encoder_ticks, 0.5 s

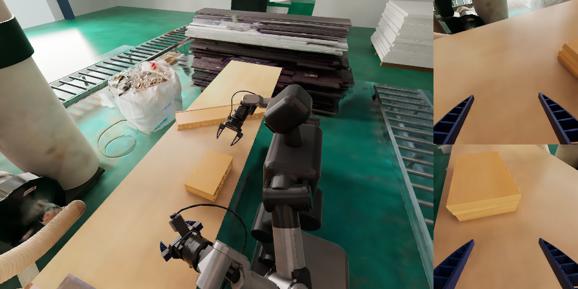R joints -14 -77 9 -96 49 -65 10, 375 -233 70, 23 82 -53, 97 -26 1, 102. L joints 19 51 55 -122 -87 -76 -64, 343 414 141, 75 -32 -58, -39 -92 0, 102. Camera 67 671 922, 27 -68 -68, -93 -37 0
1893,1167,2148,961,2601,1307,2167,102,2259,2626,2679,655,1053,1178,1320,102

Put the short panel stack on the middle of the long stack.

1783,1187,2314,918,2597,1348,2108,102,2259,2626,2679,655,1053,1178,1320,102
